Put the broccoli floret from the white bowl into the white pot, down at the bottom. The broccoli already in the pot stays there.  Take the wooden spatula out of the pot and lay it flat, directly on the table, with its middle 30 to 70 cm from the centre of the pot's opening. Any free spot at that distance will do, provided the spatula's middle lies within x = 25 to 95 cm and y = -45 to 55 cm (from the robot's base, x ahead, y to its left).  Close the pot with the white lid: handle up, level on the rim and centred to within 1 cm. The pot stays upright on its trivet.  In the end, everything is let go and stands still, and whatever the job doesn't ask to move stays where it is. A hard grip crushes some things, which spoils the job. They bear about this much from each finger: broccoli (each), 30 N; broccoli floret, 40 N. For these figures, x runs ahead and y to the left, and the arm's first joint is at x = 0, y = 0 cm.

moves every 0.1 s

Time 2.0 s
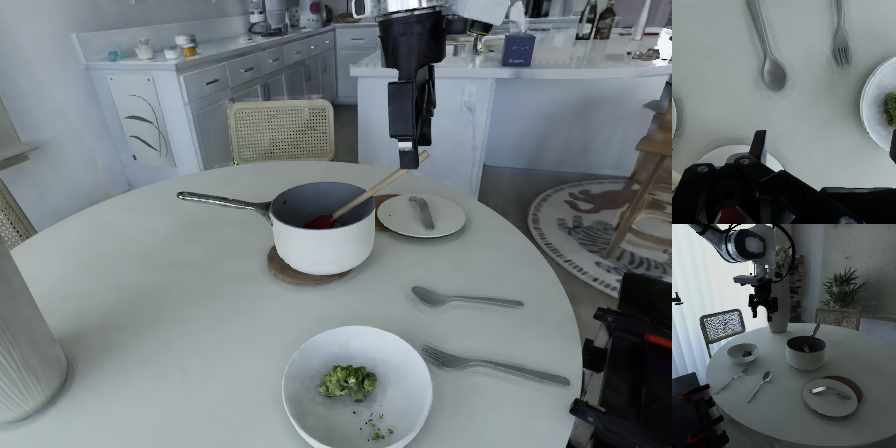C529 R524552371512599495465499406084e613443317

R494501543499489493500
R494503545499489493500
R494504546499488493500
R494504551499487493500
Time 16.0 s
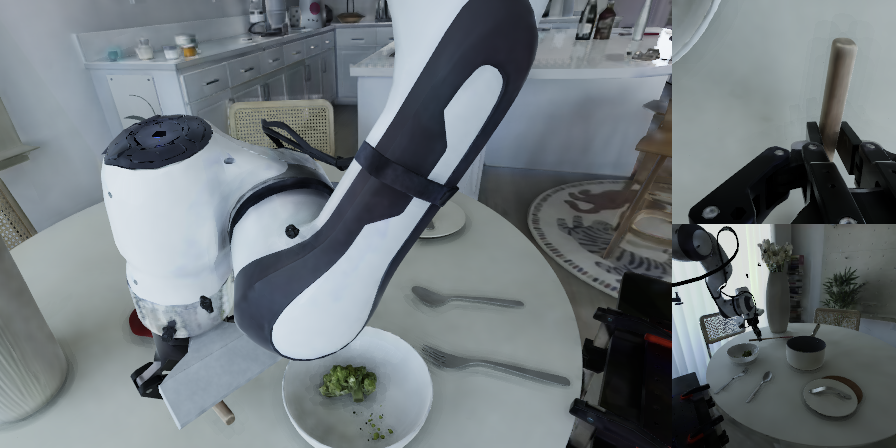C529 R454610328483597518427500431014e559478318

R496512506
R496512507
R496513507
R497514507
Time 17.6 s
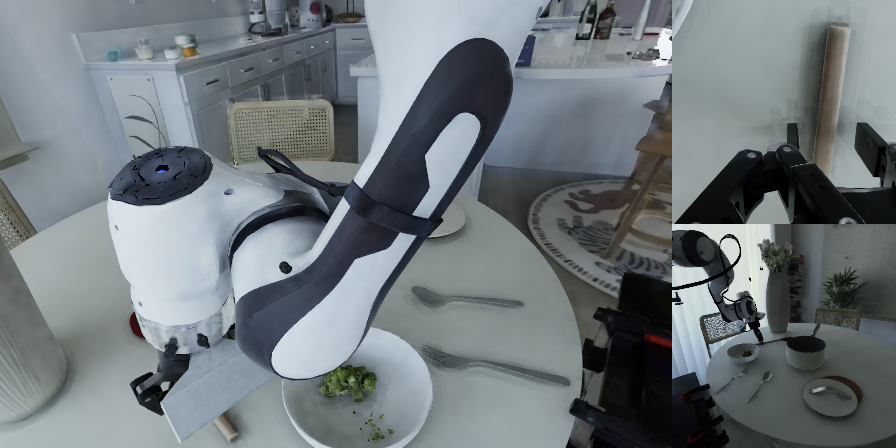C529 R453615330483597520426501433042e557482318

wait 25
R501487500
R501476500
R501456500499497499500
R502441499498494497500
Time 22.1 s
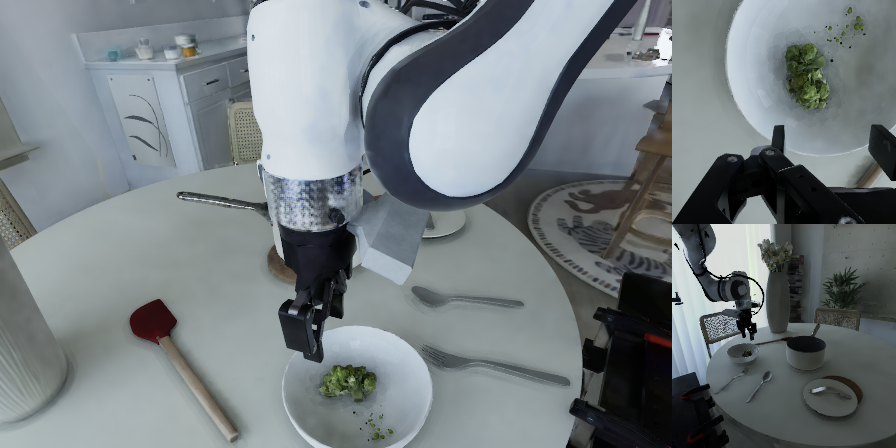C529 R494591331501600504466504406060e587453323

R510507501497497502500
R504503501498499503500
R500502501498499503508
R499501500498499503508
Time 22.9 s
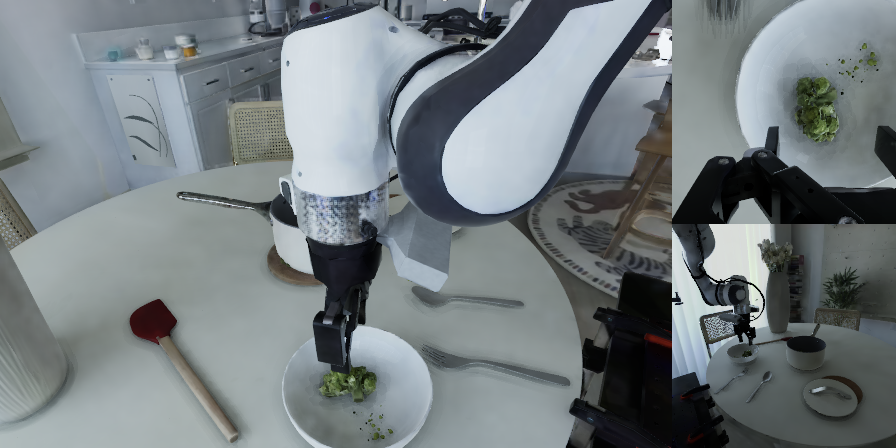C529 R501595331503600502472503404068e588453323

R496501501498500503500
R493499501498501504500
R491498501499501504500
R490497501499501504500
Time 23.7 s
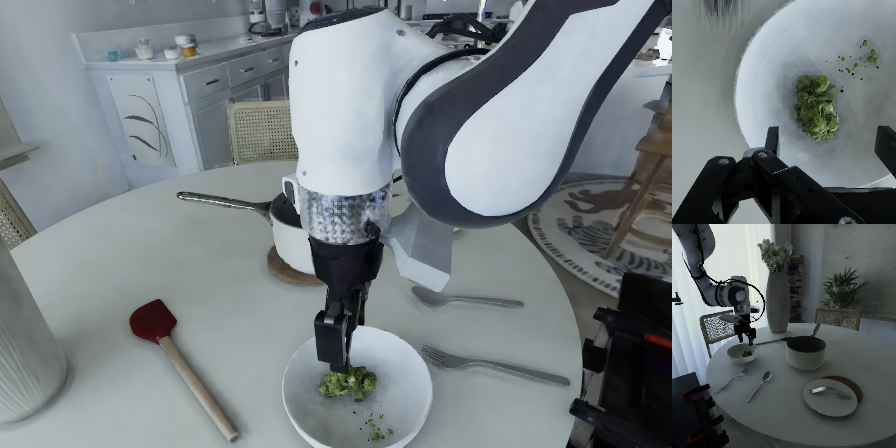C529 R500595331500600501472501404068e588453324

R497499500
hold
hold
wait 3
R500511500500497500500
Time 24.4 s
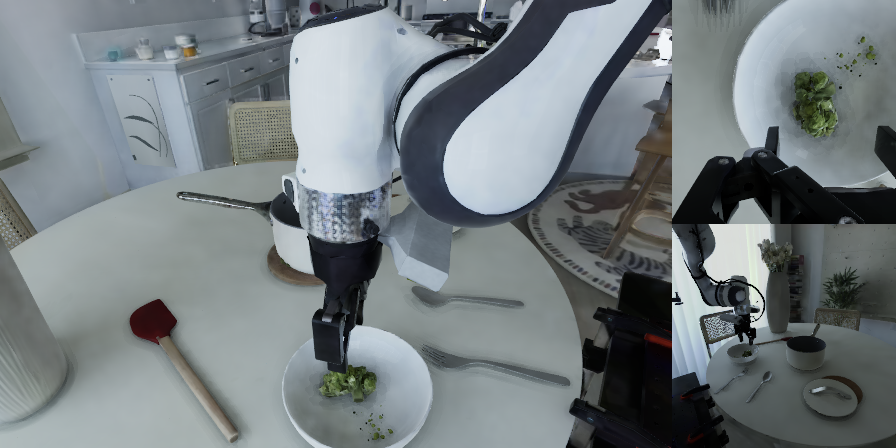C529 R500595331500600500471500404068e588453324

R501522499500494500500
R502531499500492500500
R502536500500491499500
R502535502501492499500
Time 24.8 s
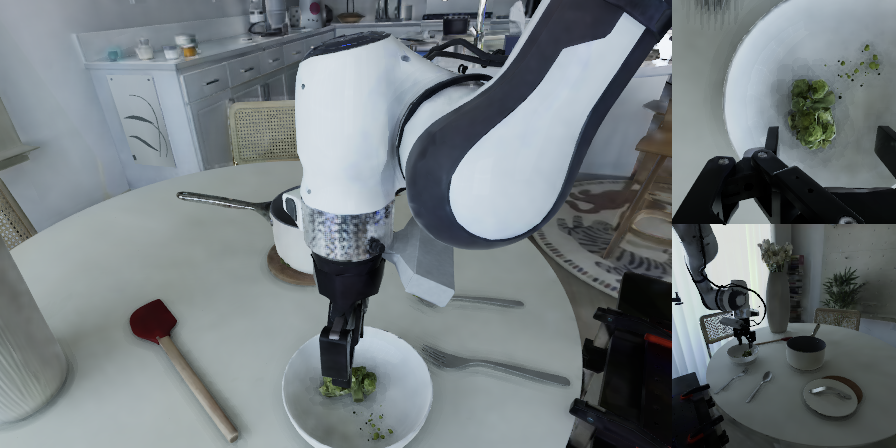C529 R500601329500600499477499403068e585455326

R501530503501493499500
R499522504502495500500
R498518504502495500494
R497516504502495500494
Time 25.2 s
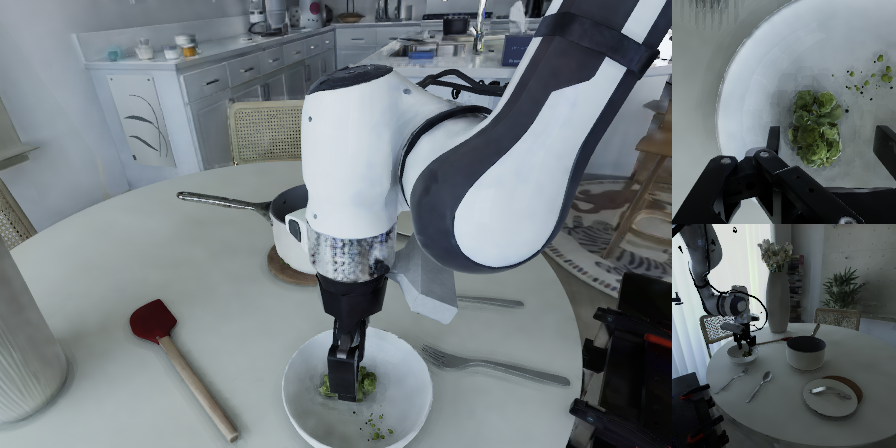C529 R501606329500600499481499402064e582457328

R497516504502495500500
R497517504502496500500
R498517503502496500500
R498517503502496499500
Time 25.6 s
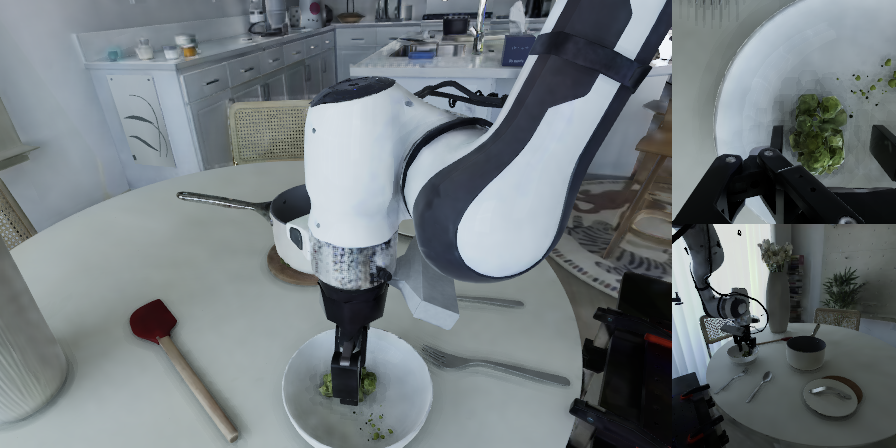C529 R501609329499600499484498401062e581458329

R497514503502496499500
R496511503502497500500
R495509503502498500500
R496508504502498500500
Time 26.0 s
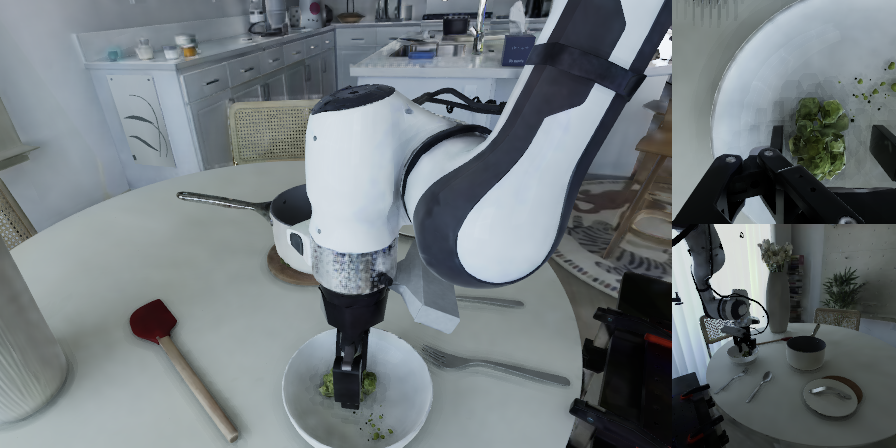C529 R502610329499600498485498401062e580459329

R496508504502498500500
R496508504502498500500
R497507502
R497506501
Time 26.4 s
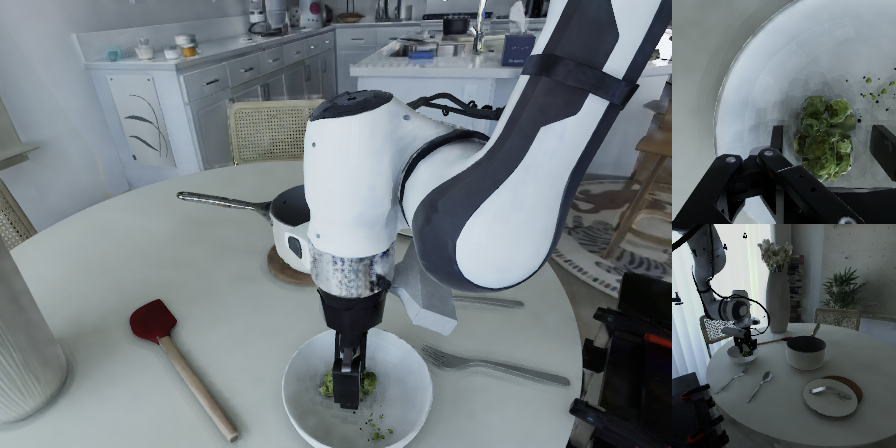C529 R501611330499600500487499401062e579460329

R498503500
R499501500501501500491
R500499500501501500491
R501498500501501500493
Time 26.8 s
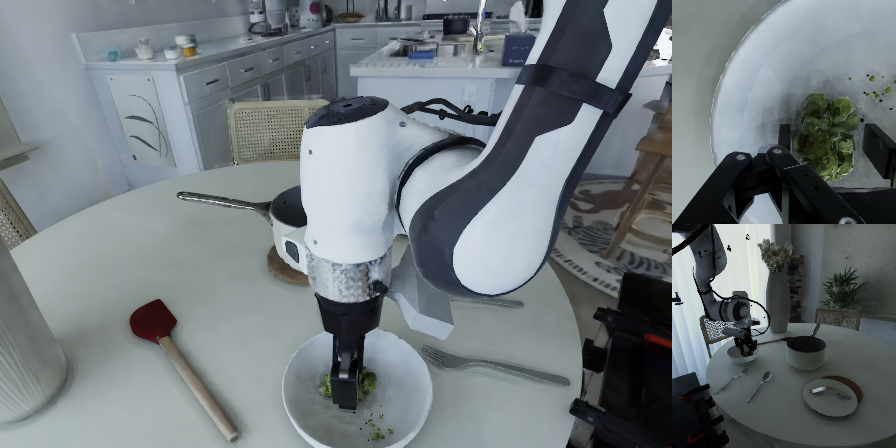C529 R500612330500600500487500401053e578461329

R501498500
R501498500
R501498500
R501498500
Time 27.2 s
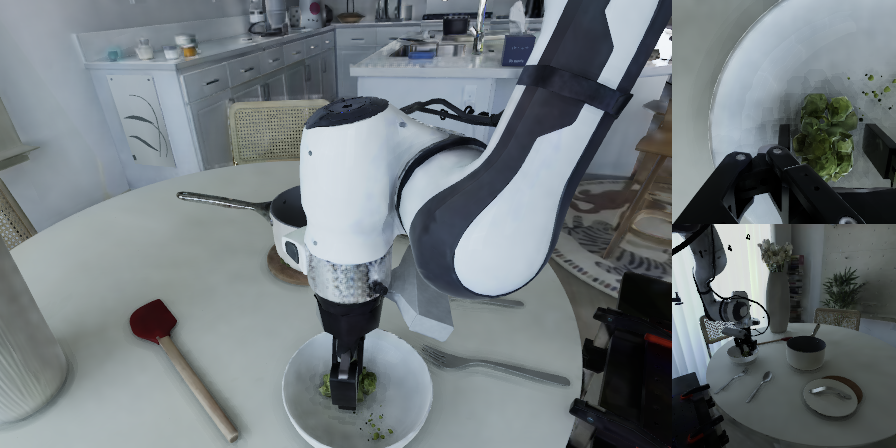C529 R500612330500600500487500401053e578461329

R501498500
R501498500
R501498501
R501498501500500500460
R501498501500500500460
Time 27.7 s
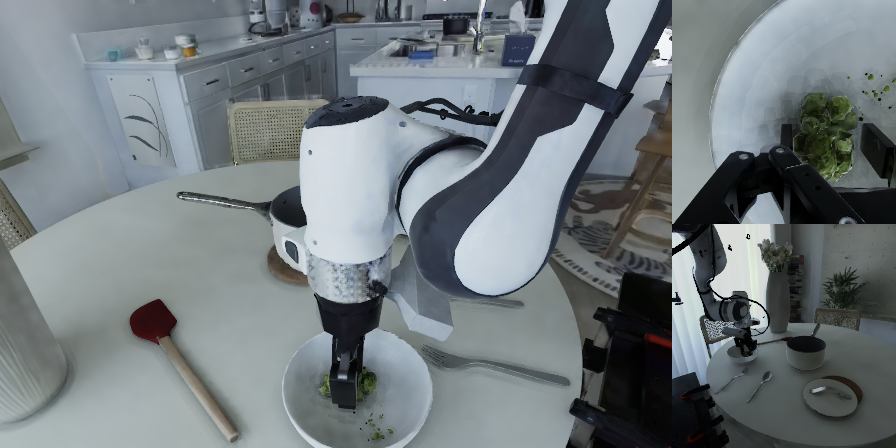C529 R500612330499600501487501401045e578461329

R502499500500500499463
R502499500500500499472
R502500500500500499481
R503500499500500499481
R503500499500500499481
R503500499
R502500499
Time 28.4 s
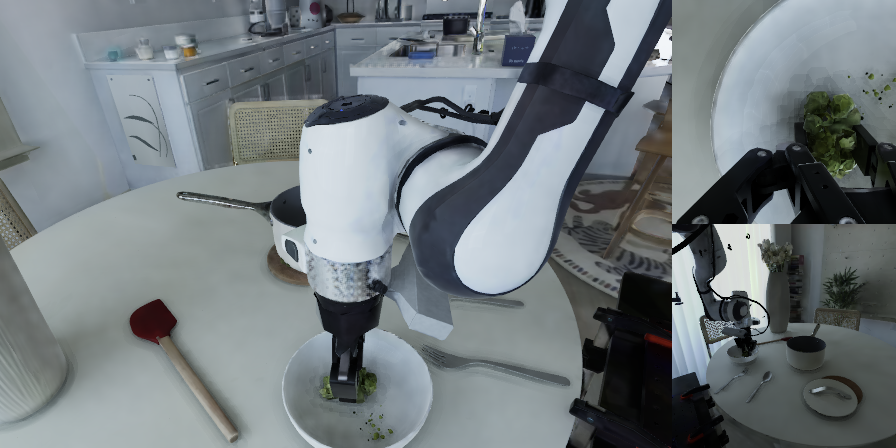C529 R500612330500600501487501401032e578461329

hold
hold
hold
hold
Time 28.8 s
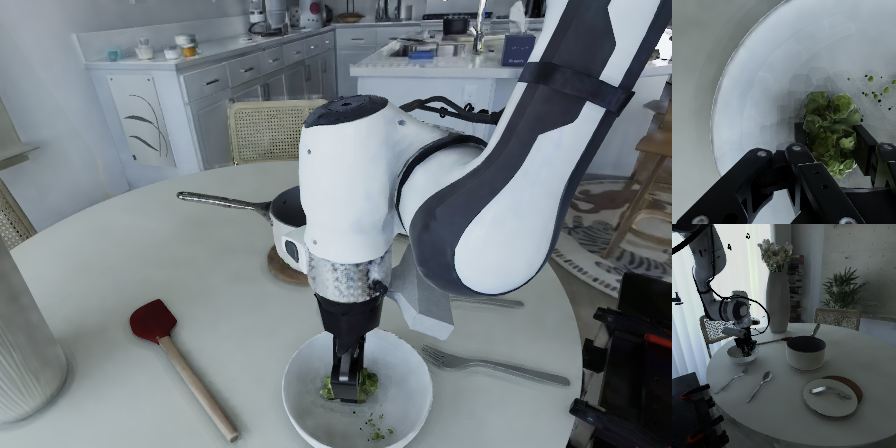C529 R501612330500600501487501401032e578460328

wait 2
R500487500
R500474500
R500454503499504500490
R500438506499508501490
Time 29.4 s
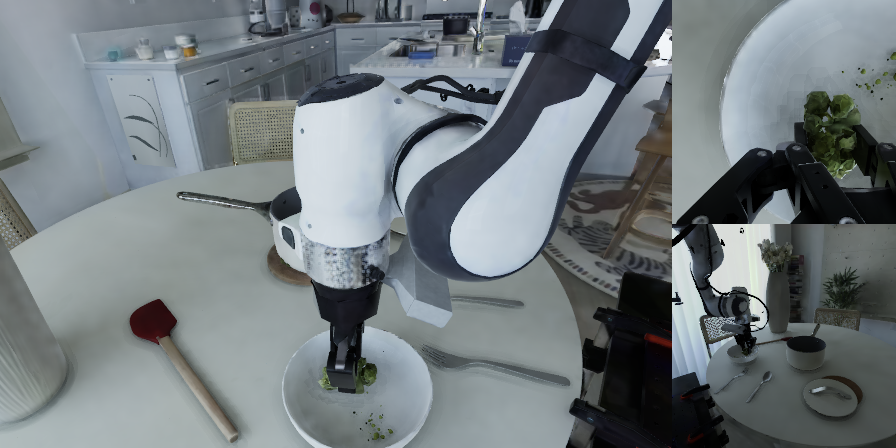C529 R500605331501600501484501401032e582457326

R501426513499512501490
R503421519499515501490
R503427531499518501490
R501434542499520501490
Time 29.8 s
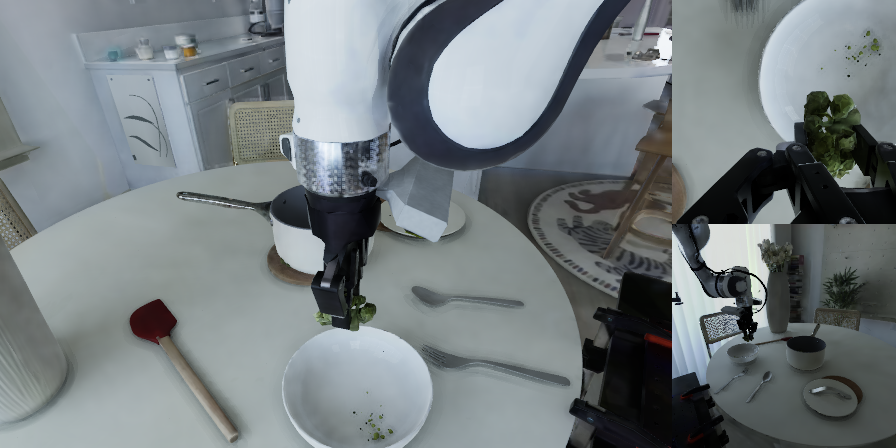C529 R500583337500600502468502405032e594449321

R498455548498519501490
R494473550498517501490
R492487550498516500490
R491497537497512500490
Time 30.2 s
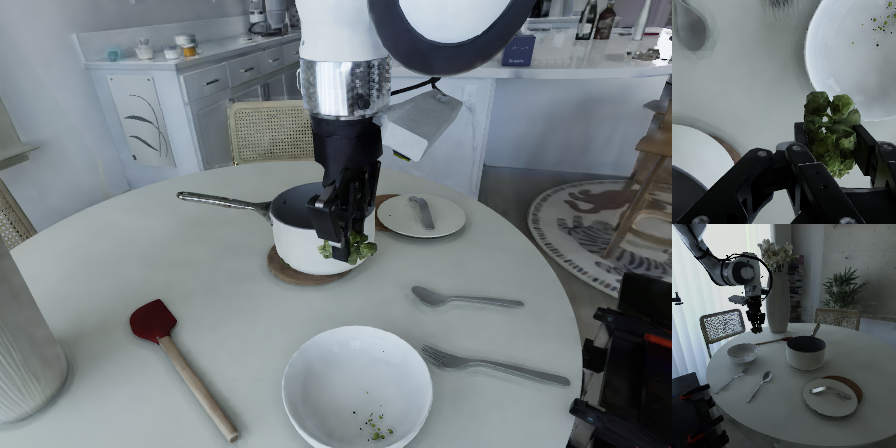C529 R501572351500600503452503412032e600447321

R489502537497511500490
R487506540497511500490
R486508547497512501490
R487509540497509501490
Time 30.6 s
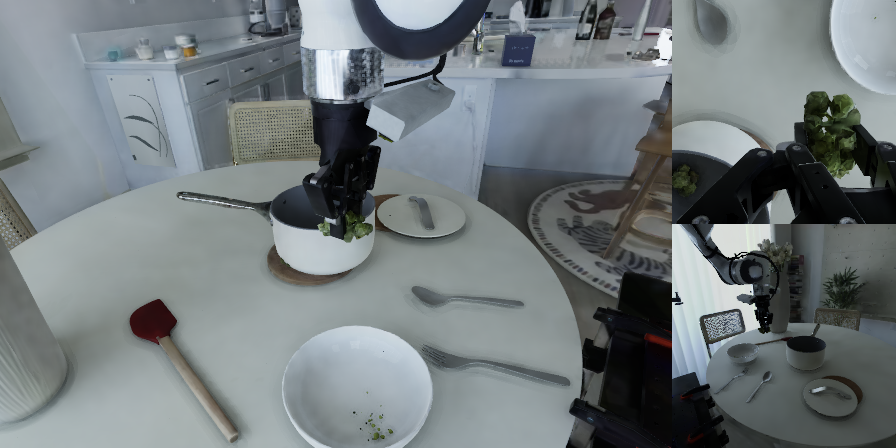C529 R500571362500600502443502418032e598448324

R487510542498510500490
R486510544498510500490
R485509549498511500490
R486509542498509500490
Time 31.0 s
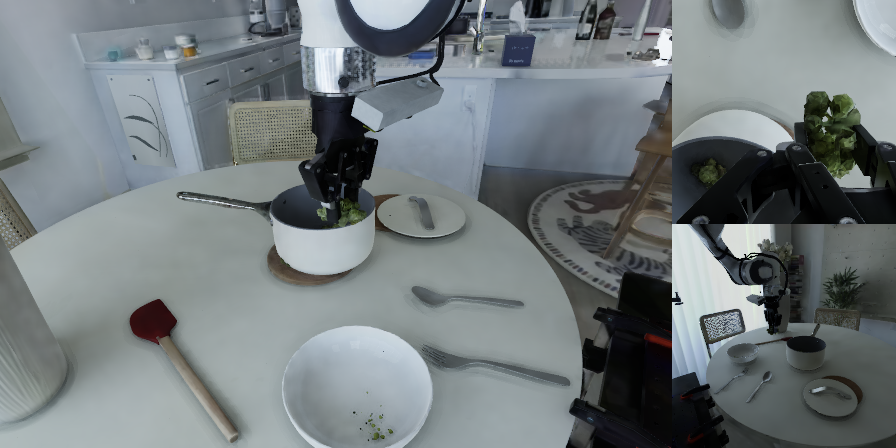C529 R499572373500600502435502424032e595450328

R487510545498510500490
R487511547498510500490
R487511551499511500490
R488511543499509500490
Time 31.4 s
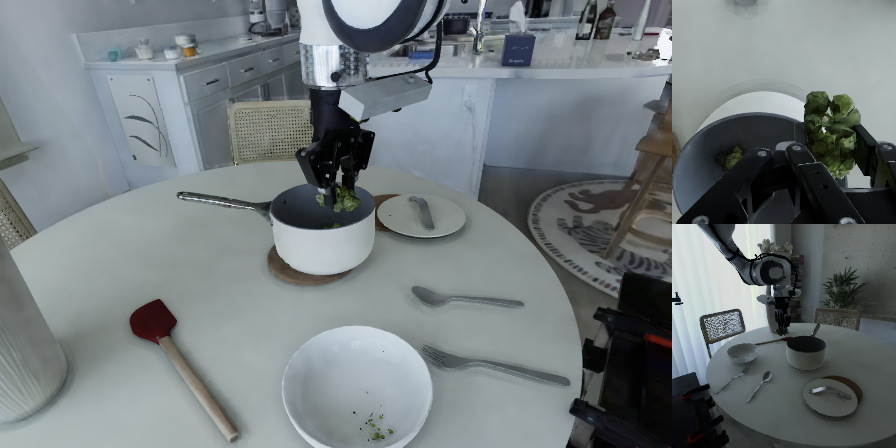C529 R498572385500600502428501430032e592453333

R488511543499509500490
R488511540499508500490
R489511539499508500490
R490511537499507500490
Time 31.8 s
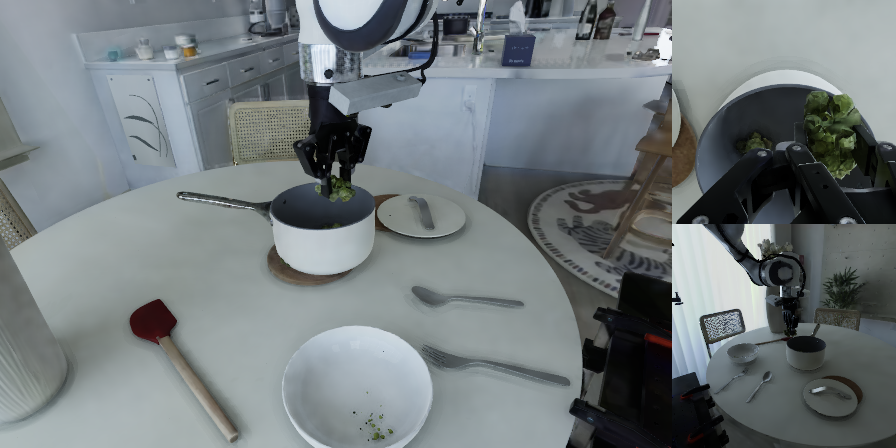C529 R497573394500600502423501436032e590456337

R491511533498506500490
R491511525498505500490
R492510521498504500490
R492510519499504501490
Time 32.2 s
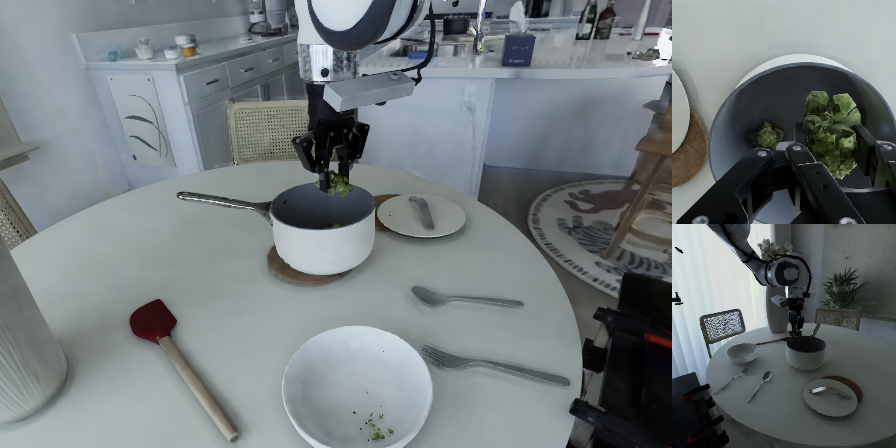C529 R496573400501600502420502440032e588458340

R493509518499503501490
R493510519499503501490
R494510519498503500490
R494510520498504500490
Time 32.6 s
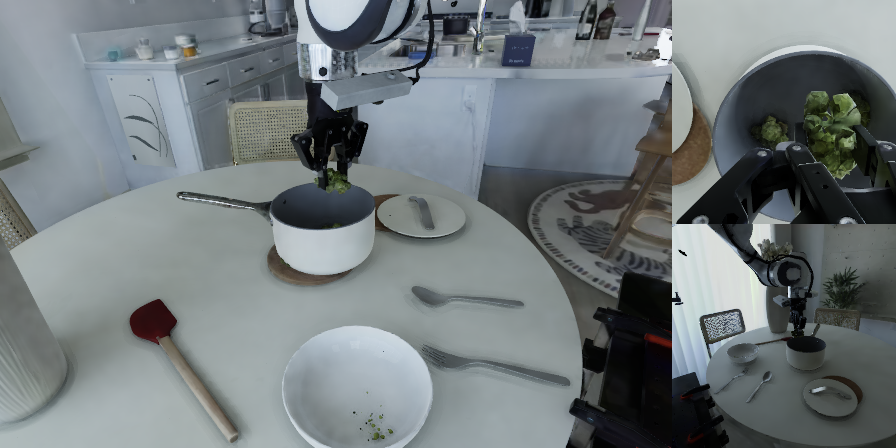C529 R496573403501600502419502442032e587459341

R494510518498503500490
R494510514
R495510511
R495510509
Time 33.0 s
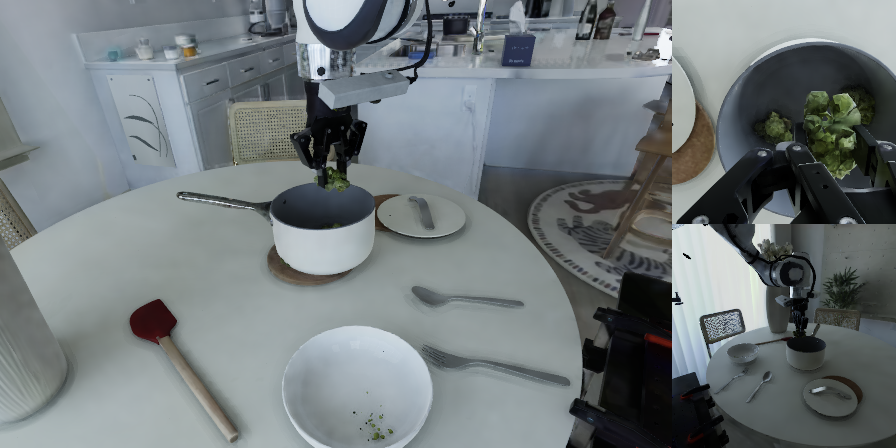C529 R495574404501600502418502443032e586460342

R495509509
R496509509
R496509508
R497507505
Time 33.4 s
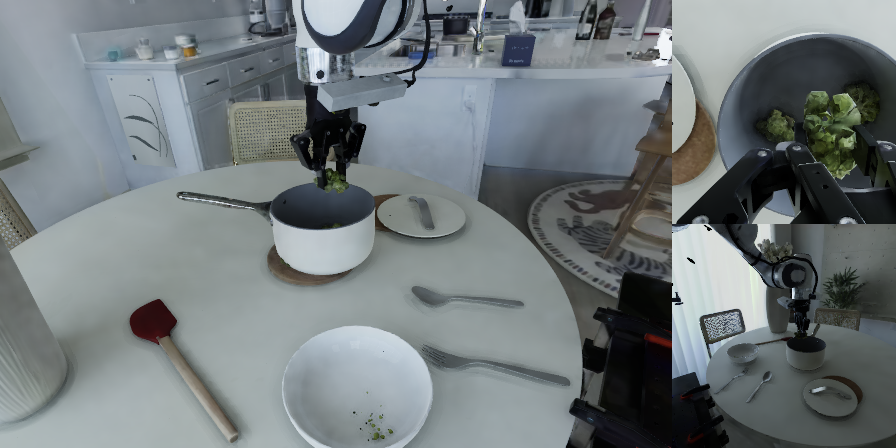C529 R495575407501600501417502444032e585462344

R497504502
R497500499
R498498497
R500497497
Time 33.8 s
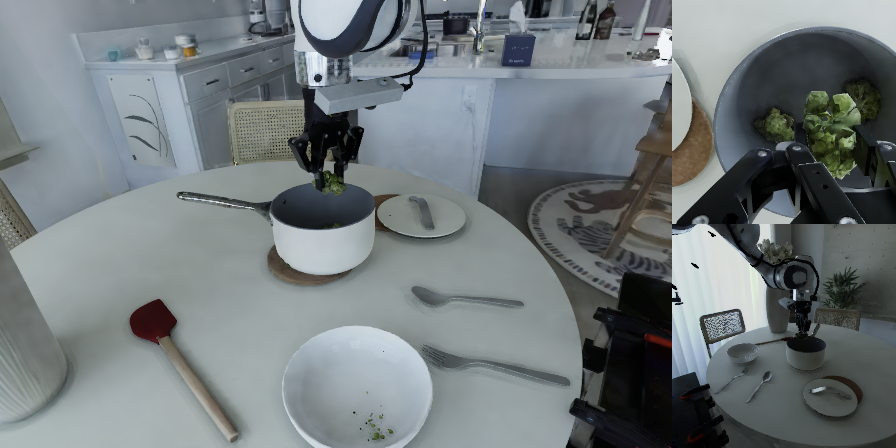C529 R494576407501600500417501444032e585463345

R501498498
R502498499
R503498499
R502498499
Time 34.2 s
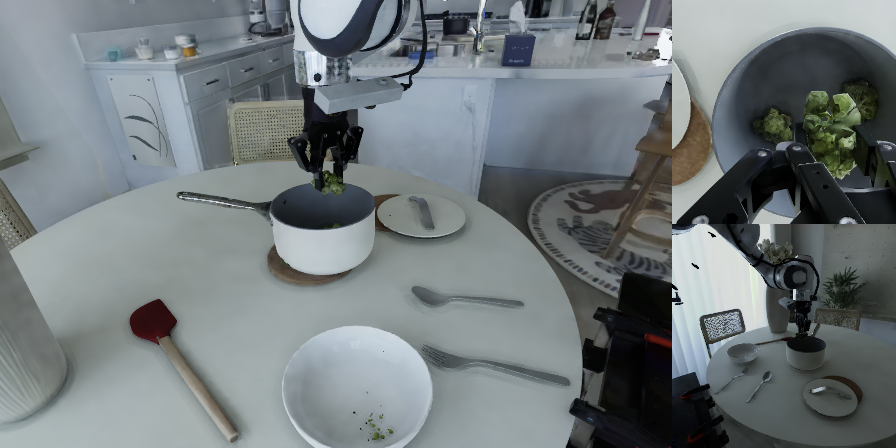C529 R494576407501600500417500444032e585463345

R502498499
R502498498
R502499498
R502499499
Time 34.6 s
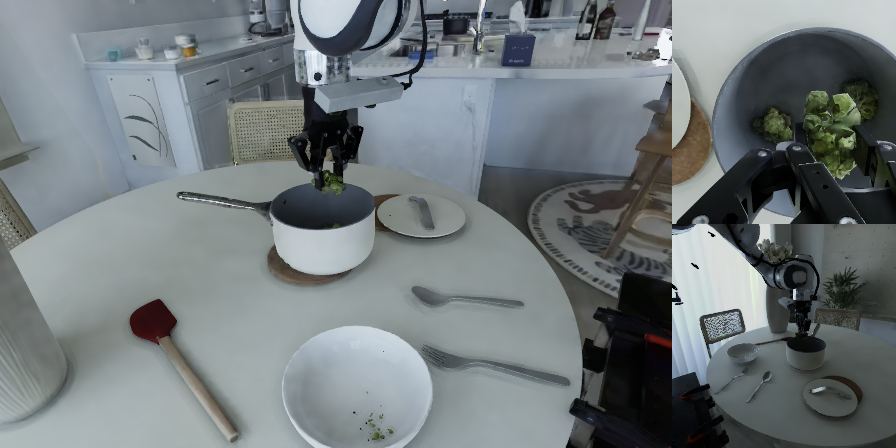C529 R494576407501600500418500443032e585463345

R502500499
R502500499
R502501499
R502501499
hold
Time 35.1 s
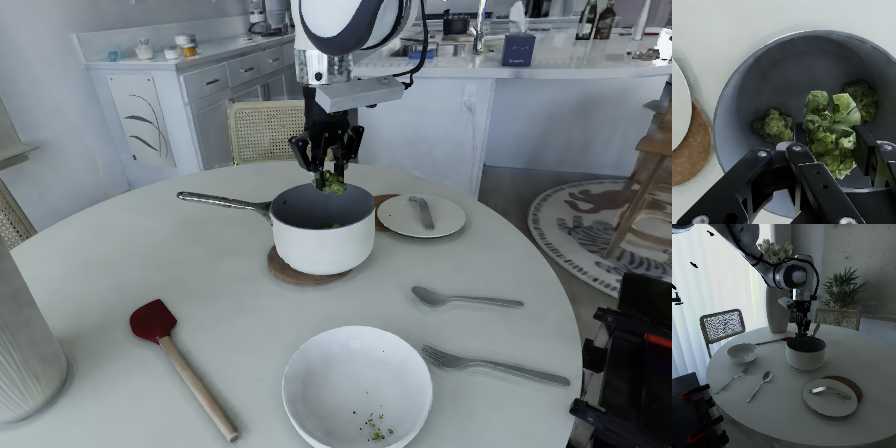C529 R494576407501600500418501443032e585463344

hold
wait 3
R499511501
R498522501
R498536501
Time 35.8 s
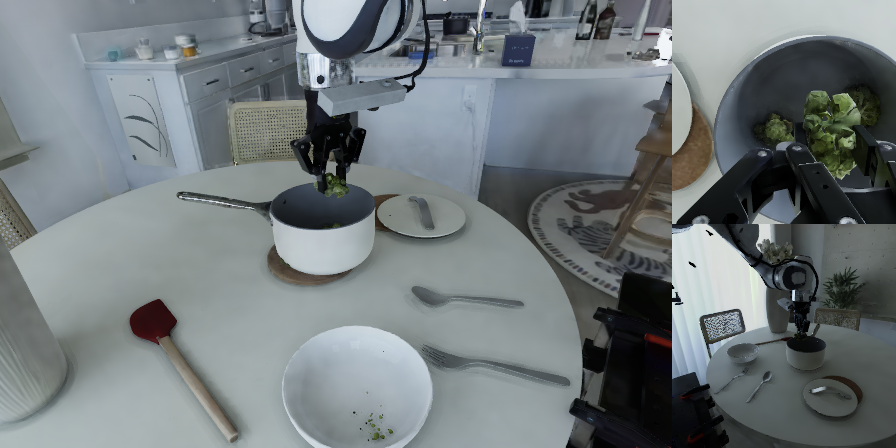C529 R495578406501600499418501443032e585463345

R496547502
R495543504
R494545505
R494545506
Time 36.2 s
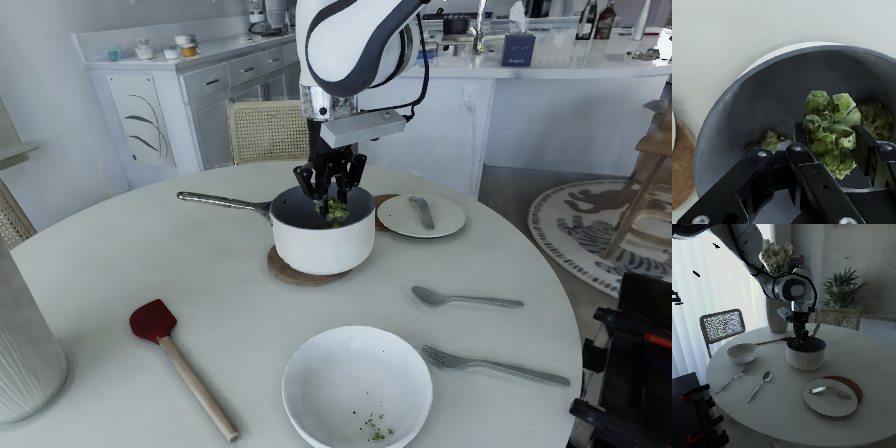C529 R495590405501600498418500443032e582467347

R494538507
R495538507
R495535507
R495532507503500500490
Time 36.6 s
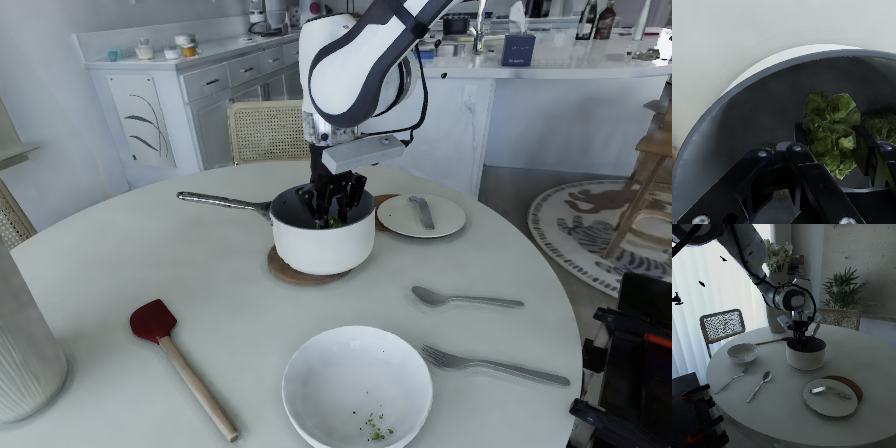C529 R495599404500600497417499444032e580471350

R495525507503500500490
R495522508503500500490
R495519508503500499490
R494518508503500499490
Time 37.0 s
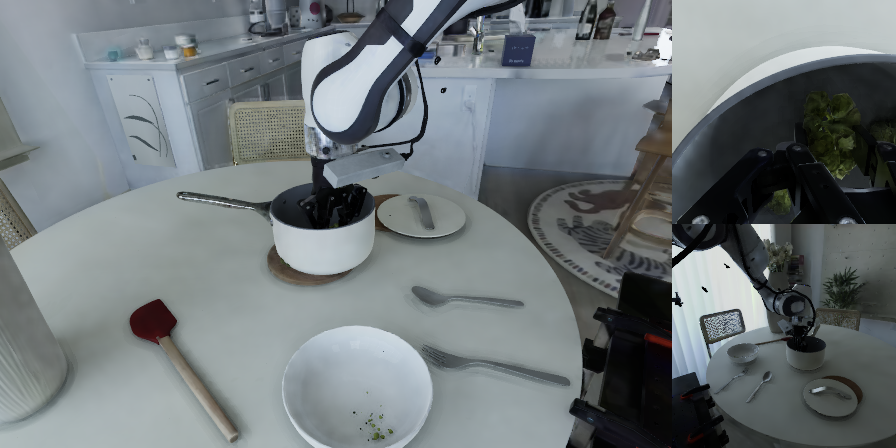C529 R495604404500600497417498444032e578473351

R494516508504500499490
R493516508504500500490
R493516508504500499490
R494517508504500499490
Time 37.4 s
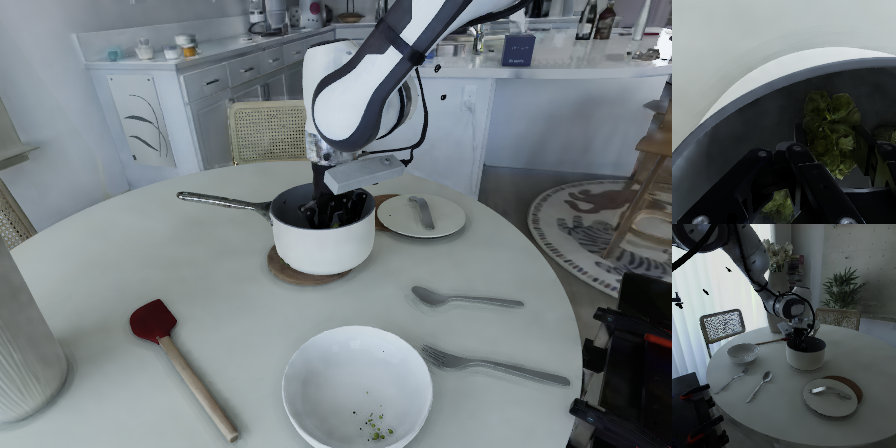C529 R495607404499600497417498444031e578474352

R494517508504500499490
R494514508504499499490
R493511508504499499490
R493509508504499499490
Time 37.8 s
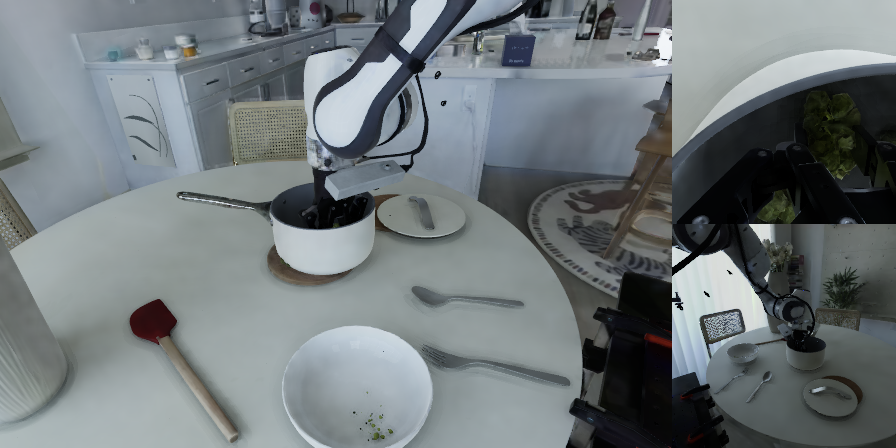C529 R495609404499600497417498444031e577475352

R493507508504499499490
R493507508504499499519
R494507508504499499519
R494507507503500499519
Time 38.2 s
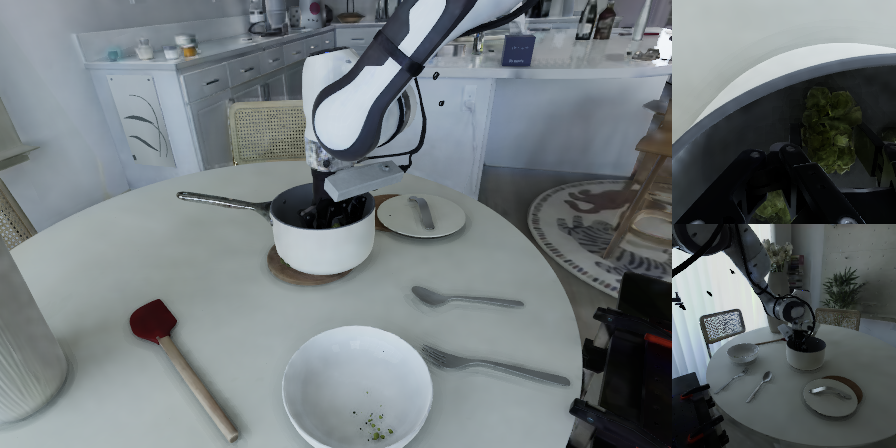C529 R495609405500600499418499443043e576476352

R495506505502501499512
R497504503
R499501502
hold
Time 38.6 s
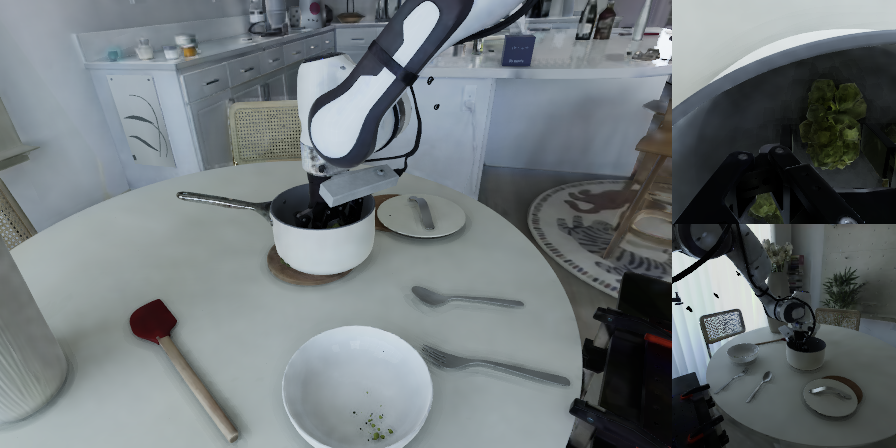C529 R493611406500600501418500443051e575478352

R501498500
R502498499
R502499498
R502499498
R502499498
R502499498
R502499498
R502499498
R502499498
R502499498
R502499498
R502499498
R502499499
R501498499
R501498499
R501498499
R501498499
hold
